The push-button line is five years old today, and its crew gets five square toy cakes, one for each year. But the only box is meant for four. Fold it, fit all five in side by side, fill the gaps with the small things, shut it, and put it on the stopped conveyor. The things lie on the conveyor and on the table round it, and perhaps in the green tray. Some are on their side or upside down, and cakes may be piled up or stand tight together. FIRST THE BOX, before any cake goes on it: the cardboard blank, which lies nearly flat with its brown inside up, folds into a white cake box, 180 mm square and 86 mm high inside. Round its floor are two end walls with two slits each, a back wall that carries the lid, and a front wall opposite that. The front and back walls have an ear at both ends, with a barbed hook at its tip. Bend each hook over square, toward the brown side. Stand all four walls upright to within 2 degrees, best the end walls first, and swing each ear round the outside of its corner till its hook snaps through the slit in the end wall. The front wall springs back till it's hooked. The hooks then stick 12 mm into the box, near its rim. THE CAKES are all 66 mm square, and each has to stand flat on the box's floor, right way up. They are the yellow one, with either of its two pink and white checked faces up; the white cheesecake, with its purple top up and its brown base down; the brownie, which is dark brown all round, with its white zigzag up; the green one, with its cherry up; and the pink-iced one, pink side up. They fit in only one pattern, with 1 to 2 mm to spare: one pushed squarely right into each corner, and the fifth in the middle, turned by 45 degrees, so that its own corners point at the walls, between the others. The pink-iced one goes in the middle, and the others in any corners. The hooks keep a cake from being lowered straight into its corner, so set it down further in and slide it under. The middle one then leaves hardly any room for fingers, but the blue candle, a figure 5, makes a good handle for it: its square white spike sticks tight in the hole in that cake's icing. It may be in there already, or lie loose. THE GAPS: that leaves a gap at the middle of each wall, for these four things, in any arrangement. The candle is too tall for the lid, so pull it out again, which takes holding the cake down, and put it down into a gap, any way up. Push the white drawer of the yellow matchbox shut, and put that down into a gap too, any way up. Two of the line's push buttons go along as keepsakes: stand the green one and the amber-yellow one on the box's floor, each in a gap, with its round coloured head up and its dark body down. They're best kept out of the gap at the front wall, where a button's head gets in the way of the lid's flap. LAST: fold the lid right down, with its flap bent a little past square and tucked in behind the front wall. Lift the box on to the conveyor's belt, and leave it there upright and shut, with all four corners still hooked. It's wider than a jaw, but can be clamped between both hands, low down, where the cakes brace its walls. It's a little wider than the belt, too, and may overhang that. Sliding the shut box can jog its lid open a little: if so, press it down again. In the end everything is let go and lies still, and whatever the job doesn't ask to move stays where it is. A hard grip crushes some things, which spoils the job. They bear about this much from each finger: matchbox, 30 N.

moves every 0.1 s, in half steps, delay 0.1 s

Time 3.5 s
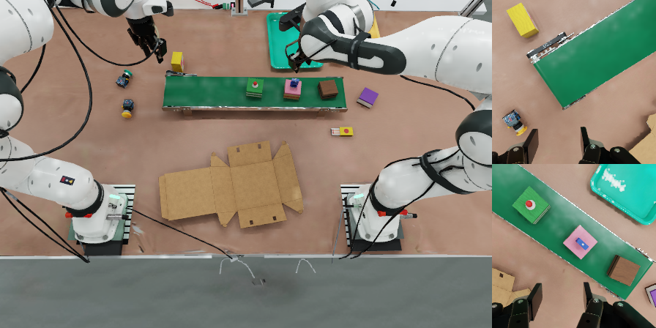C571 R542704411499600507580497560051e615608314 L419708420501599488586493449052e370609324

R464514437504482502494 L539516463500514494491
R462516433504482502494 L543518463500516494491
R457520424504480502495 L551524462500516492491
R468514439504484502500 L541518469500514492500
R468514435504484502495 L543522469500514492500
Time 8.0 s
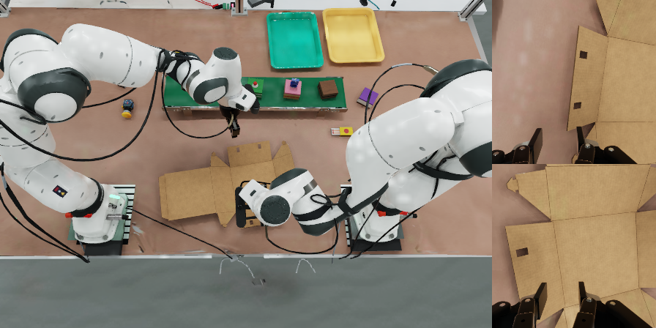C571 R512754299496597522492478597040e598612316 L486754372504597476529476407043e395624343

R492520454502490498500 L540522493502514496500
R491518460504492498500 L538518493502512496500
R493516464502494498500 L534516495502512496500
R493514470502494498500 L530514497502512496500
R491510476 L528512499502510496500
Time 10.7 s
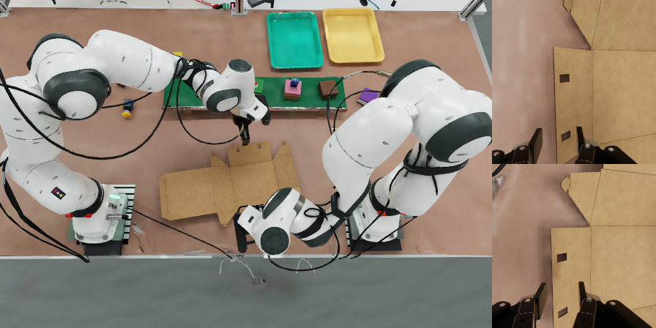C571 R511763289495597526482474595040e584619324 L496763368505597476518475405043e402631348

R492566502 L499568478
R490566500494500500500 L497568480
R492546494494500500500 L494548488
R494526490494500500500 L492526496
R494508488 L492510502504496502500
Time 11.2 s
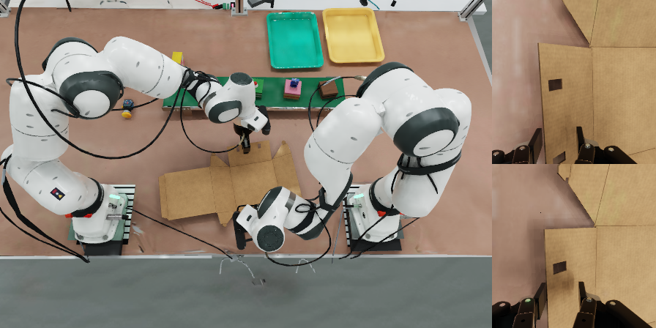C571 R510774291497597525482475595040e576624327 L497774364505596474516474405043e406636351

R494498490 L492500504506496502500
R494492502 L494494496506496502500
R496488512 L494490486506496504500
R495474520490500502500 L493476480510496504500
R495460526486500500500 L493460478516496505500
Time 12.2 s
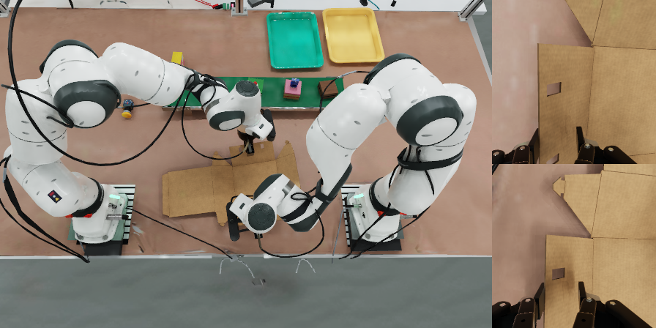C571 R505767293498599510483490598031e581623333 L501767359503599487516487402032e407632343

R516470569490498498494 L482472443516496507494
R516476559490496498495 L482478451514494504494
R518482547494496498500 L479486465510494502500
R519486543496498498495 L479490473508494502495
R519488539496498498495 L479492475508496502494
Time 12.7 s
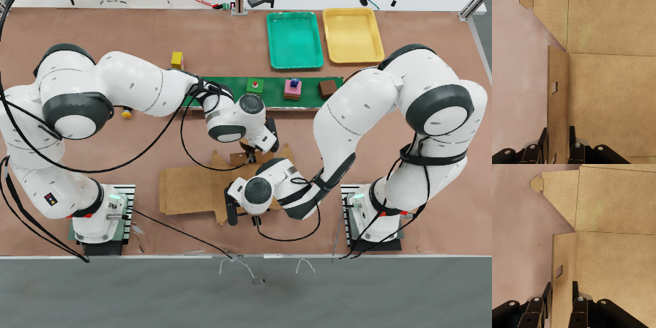C571 R504764300499600503483497598025e585621337 L501764352501600495517494402026e407628336

R517490539496498498495 L479492473508496504495
R517490541 L481492467508496504500
R517492543494498498500 L481492465508494504500
R517492537 L481492469508494502500
R517492531496498500495 L479492477506494502495
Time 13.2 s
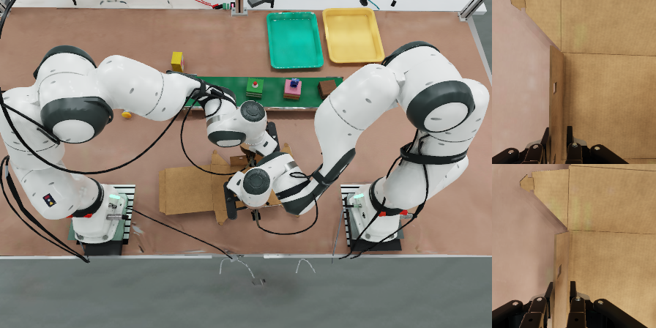C571 R504763304500600501483499598021e587621339 L502764349500600498517498401021e408628335

R517494523498498500495 L479492483504496502495
R519494517 L478492487502496502495
R518494515 L478492487
R518494515 L478492487
R518494515 L480492489
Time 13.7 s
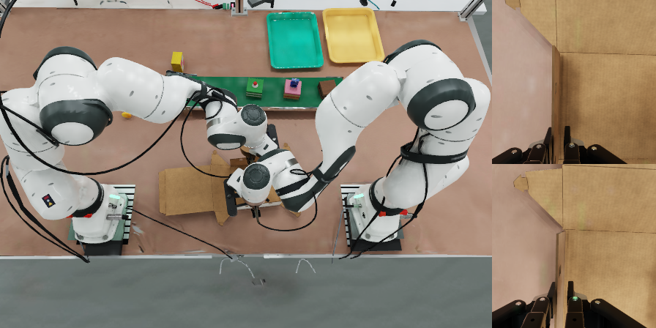C571 R505763305500600499483501598016e588621339 L501764348500600499517499401016e408627333

R514494514 L486492494
R508494510 L494492496
R502494506 L500494498
R496494504 L504496496
R494496502 L506500496
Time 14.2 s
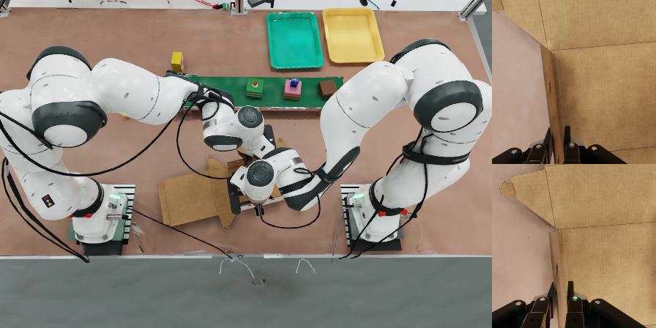C571 R507763307500600500482500598016e590619338 L498762348499600501518501402016e406625332

R494498502 L506502496
R494500502 L504502496
R494500502 L504502496
R494500502 L504502496
R494500502 L504502496
R494500502 L504502496
R494500502 L504502496
R496500502 L504502496
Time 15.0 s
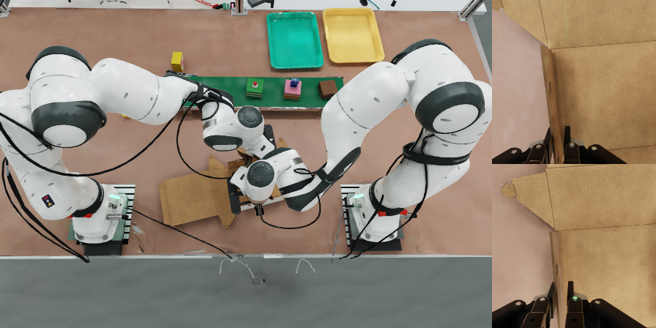C571 R507762307500600500482500598016e590619338 L499762348499600500519501402016e406625332

L504502496
L504502498
L504502498
L504502498
L504502500
L504502500
L502504500
R500502496 L502504500
R500502496 L502504500
R500502496 L502504500
R500502496 L502504500
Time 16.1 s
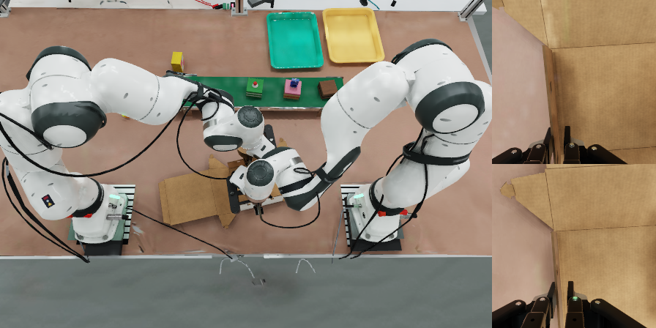C571 R506762307499600500482500598016e590619338 L499762347500600500519500402016e406625332

R500502496
hold
hold
hold
hold
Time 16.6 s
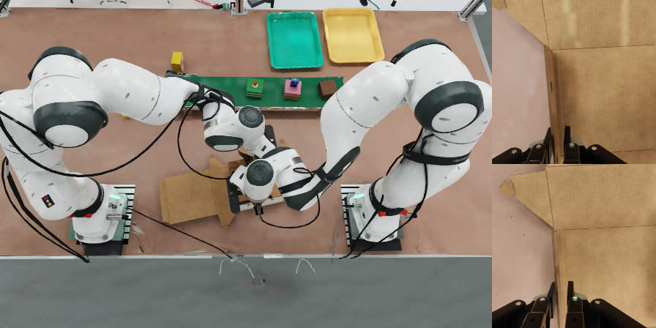C571 R506762307500600499482500598016e590619338 L499763347500600500519500402016e407626332

hold
hold
R500500498500500500514 L494500504500498500500
R500500498500500500514 L490500508500494500500
R500500498500500500513 L488502512502492500500
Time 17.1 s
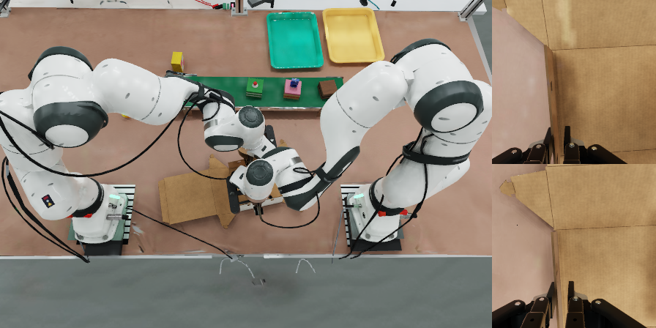C571 R506763308500600500482500598029e590619338 L500763346500600499519499402016e407626332

R500500494 L483502519502492500500
R500484494 L483502519502492500500
R500468494 L483502519502492500500
R500452494 L483502519504492500484
R502442500 L485500519504494500484
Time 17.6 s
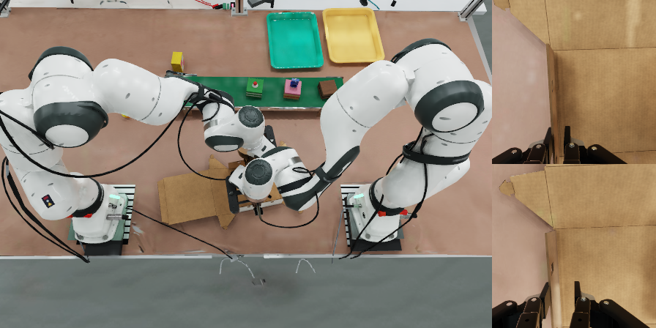C571 R506760306500600498482502598030e591618338 L499763346499600498520498402015e407626332

R506438506 L485500521504494500485
R510438514506500500500 L487498520504494500500
R511456516508500500500 L487498518504494500500
R512476514508500500500 L487498518504494500500
R530492513508518500500 L481496515504490500496
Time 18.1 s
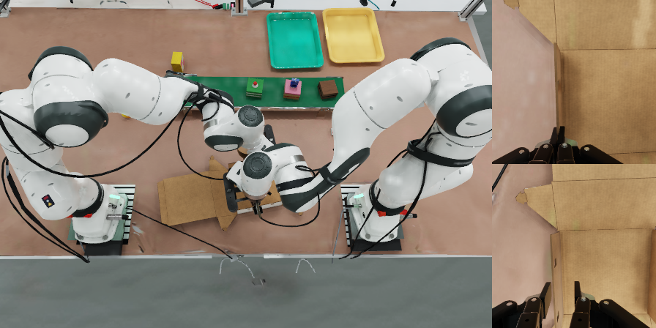C571 R505751306500600497481503598030e598614333 L499763347499600498522499402004e406626332

R548500512504534500500 L474494513504484500496
R563504516506546500500 L468494509504482500496
R571510526510554500500 L464494503502480500496
R573520531514558500500 L456492496502472502496
R571524525510562500500 L450492492500466502496
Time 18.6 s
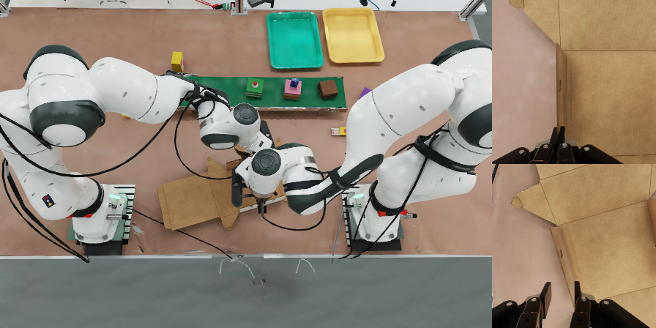C571 R513749307501600497505503600030e605611329 L496763350501600500534500406004e404624331

R561522518506560502500 L448492488500460502496
R556518510502558504500 L447492484500458502496
R552512500498558506500 L449492482500456502496
R552510496496558506500 L451490480500456502496
R550508494496556506500 L453490478500458502496
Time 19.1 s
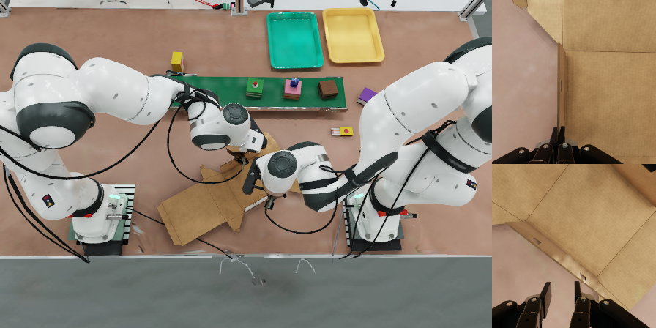C571 R524752311502600502540498592030e611611331 L488763349500600500559500419004e401621329

R550508494496556506500 L455490476500458500496
R546510494498556506500 L457490474500458500496
R546512494498558506500 L459490473500458500496
R544512494498558506500 L463490471500456502496
R542512493498558506500 L465490471500456502496
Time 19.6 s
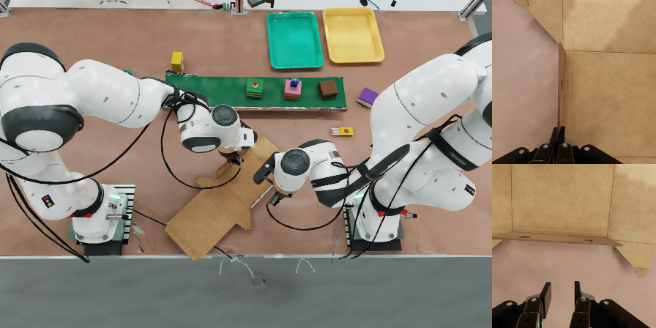C571 R532754312502600501569498572030e617611335 L481763347500600500579500439004e397618326

R540512493498556506500 L469492469500456502496
R538514493500556506500 L471492469500458500496
R538514493500556506500 L473492469500458500496
R536514493500558506500 L473492469500458500496
R534514493500558506500 L475492467500458500496
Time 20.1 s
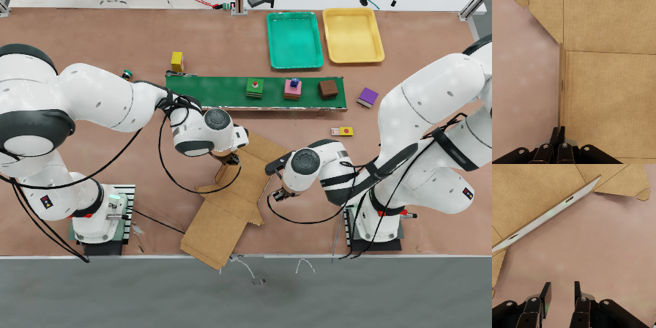C571 R538756313502600501590498544030e621611335 L477763344500600500593500464004e395616323

R532514495500556506500 L477492467498458500496
R524510493498540506500 L483492471498470500496
R524510493498536506500 L485492473500474502496
R522510493498536506500 L487492476500476502496
R522510493500538506500 L487492476500476502496
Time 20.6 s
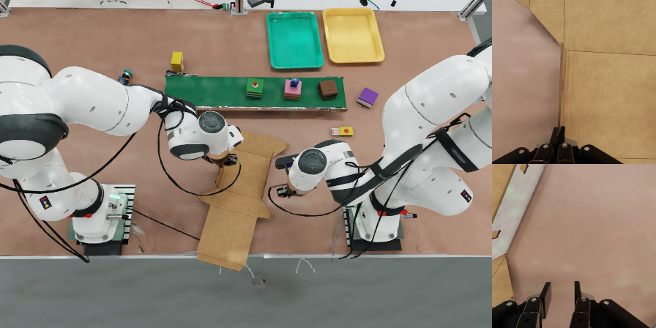C571 R543758314502600500598498518030e623611334 L474763342500600500599500486004e393615322

R518508491500528506500 L489492478500484500496
R514504490500518506500e518504513 L489494476500482500496
R510502490500510506500e516504515 L491494476498480500496
R506502490498506506500 L491496474498476500496
R508502486498506506500 L491498472498476500496
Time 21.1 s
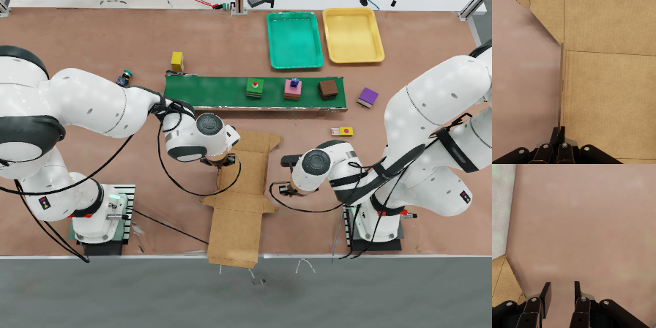C571 R544758314502600501600498509030e624611335 L473763340500600500600500499004e393615321

R508502486498506504500 L493498476500482502496
R506502486498504504500 L493498478500490502496
R504500490 L495498480
L495498482
L497498482
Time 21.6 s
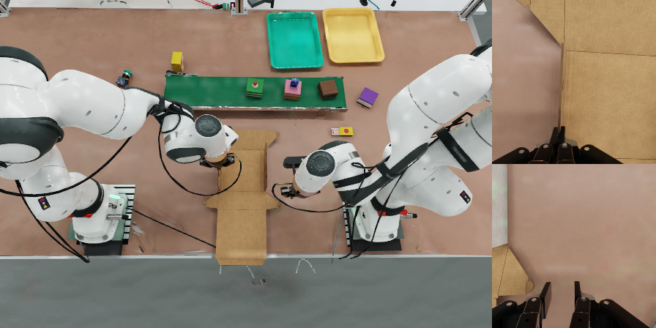C571 R545759312500600500600500507030e625611336 L472763340500600500600499507004e392614320

L497498482
R498502504 L497498482
R500502504 L496498486
R500502504 L496498490
R500502504 L498498496
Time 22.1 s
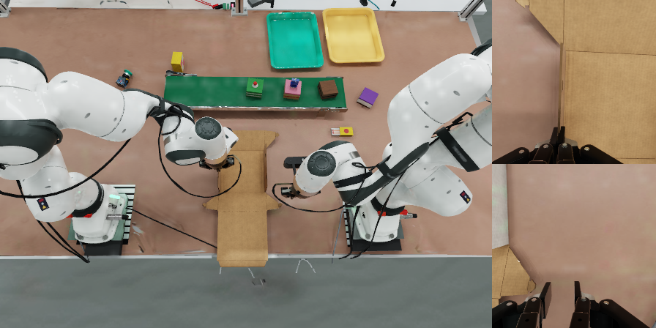C571 R545759312499600500600501506030e626611336 L472763338500600501600500507004e392614319

R500502504
R500502504
R500502504
R500502504
hold
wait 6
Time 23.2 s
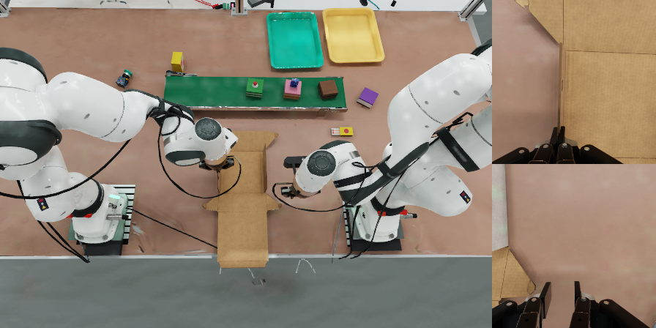C571 R545759312499600500600501506030e626611336 L472763337500600500600500507004e392614319

hold
L502498502
L502498502
L502498502500500500526
L502498502500500500526
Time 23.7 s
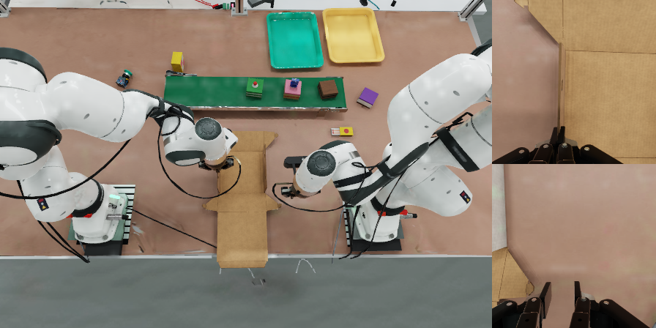C571 R545759312500600500600500506030e625611336 L472763337499600500600501507004e392614319

L504498502500500500526
L508496504500500498513
L508496504
L506496502
L504498502
